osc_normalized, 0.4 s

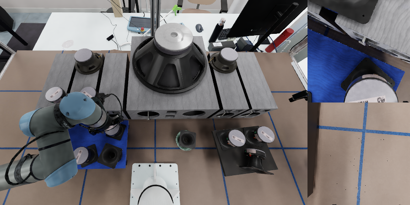R 443 -808 186, 0 -3 -100, 7 -100 3, 88. L 295 223 182, 0 0 -100, 46 -89 0, 87. Camera 165 11 811, 39 -1 -92, -1 -100 1

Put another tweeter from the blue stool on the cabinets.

[0.000, 0.000, 0.000, 0.000, 0.000, 0.000, -1.00, 0.000, -0.001, -0.061, 0.000, 0.000, 0.000, -1.00]
